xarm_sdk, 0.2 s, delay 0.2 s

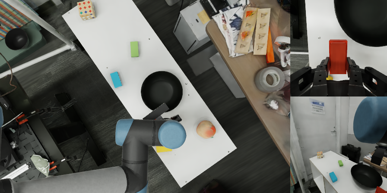R 630 -237 98, -1 1 -100, 100 10 -1, 29. Camera 607 -137 1026, 2 4 -100, 86 -50 0
arm.set_servo_cartesian([630.5, -237.2, 98.3, -179.6, -0.6, 95.7])
arm.set_gripper_position(294)

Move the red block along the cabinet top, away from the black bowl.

arm.set_servo_cartesian([633.0, -238.7, 117.1, -180.0, -0.3, 95.7])
arm.set_gripper_position(0)
